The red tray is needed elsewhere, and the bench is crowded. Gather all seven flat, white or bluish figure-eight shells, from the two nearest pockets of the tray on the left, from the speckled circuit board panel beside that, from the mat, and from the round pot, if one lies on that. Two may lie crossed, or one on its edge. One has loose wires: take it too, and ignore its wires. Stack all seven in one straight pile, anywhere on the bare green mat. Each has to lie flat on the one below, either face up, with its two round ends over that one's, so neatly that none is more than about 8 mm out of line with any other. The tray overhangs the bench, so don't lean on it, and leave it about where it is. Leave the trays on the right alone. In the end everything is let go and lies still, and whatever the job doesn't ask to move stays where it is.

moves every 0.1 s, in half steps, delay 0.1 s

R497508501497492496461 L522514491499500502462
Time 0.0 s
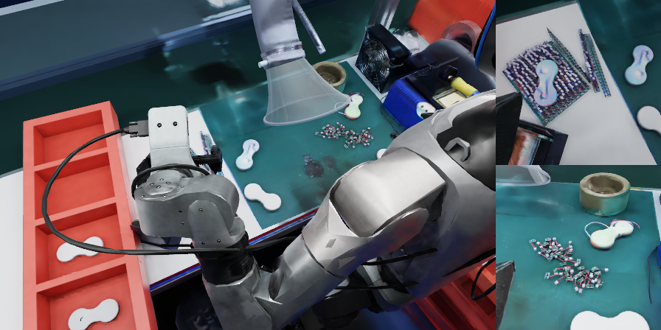C558 R575629357446531578583504556083e620597284 L474612327496560580600495508082e500609269

R496516500494484495461 L546528480499502502462
R496522500489478490476 L561536481500504504476
R497522501489478490494 L562536488499506506494
R497520501489476490500 L564538494499508506500e563520469
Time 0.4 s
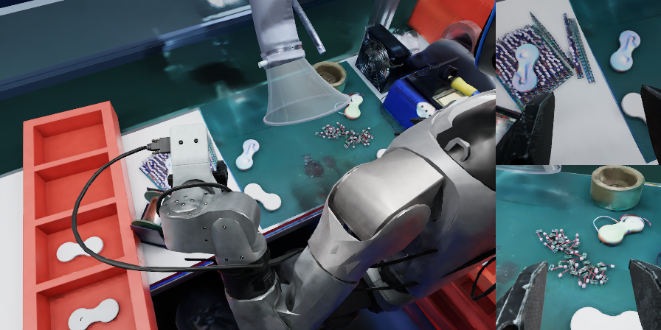C558 R573633357438537569575502566045e623598288 L484620324497561579599494508044e508613265

R499512502492484494500 L546526498499508506500e542508474
R499512502492482489500 L551526510501510503500
R497514501491474487500 L557534515501508503500
R499512502493478487500 L550530512500506500500
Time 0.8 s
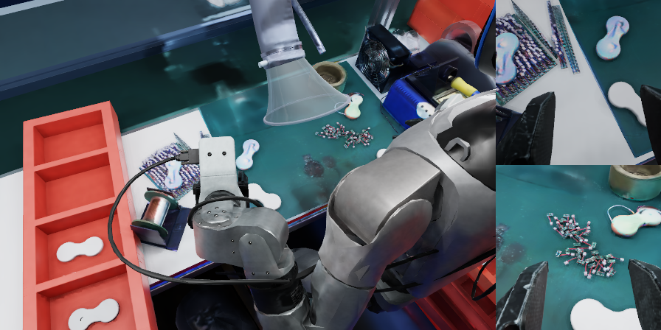C558 R573635357432545558565500576044e627599294 L491627323497562578600496507044e515613259

R501514503491478487500 L543520513500504500500e502456447
R501516503491474482500 L541514516500504500500e490450453
R504518504491468478500 L548520520500500496500
R507518504489468477500 L543522521502494496500
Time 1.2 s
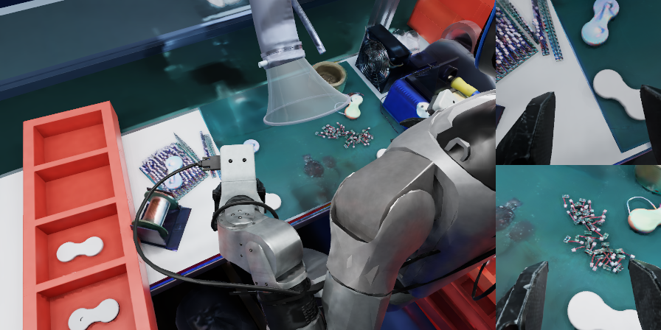C558 R572638358428555543550497587044e632599303 L496631325495565576600498508044e516607253

R509518504490468475500e528490570 L540524518498490495500
R509518504492468476500e524486572 L537524516497486496500
R510518503491466478500 L532526516496480496500
R509518504491466478500 L531528513495476493500
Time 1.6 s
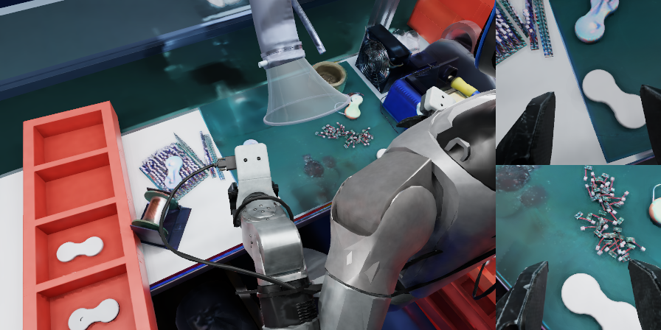C558 R573641358429566526531495595044e636598314 L500636327488567573598499518044e514605252

R511520505491466478500 L528528512493470492500
R512520504494466477500 L527530509490468493500
R513520504494466477500 L525534508488464492500
R513518506496466476500 L524536505486464493500
